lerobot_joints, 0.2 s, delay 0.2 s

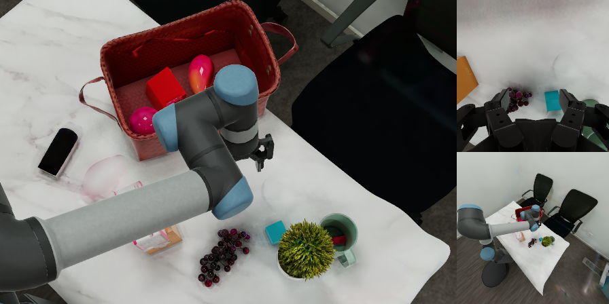R joints -204 -71 96 -111 -104 -75, 557 -168 164, -17 -19 -97, 78 -62 -2, 66. Camera 240 -377 1399, 25 20 -95, 61 -79 0
{"j1.pos": -204.2, "j2.pos": -70.6, "j3.pos": 95.6, "j4.pos": -110.7, "j5.pos": -103.8, "j6.pos": -75.5, "grip.pos": 77}

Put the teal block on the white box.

{"j1.pos": -214.8, "j2.pos": -64.5, "j3.pos": 99.5, "j4.pos": -124.2, "j5.pos": -104.6, "j6.pos": -95.1, "grip.pos": 77}
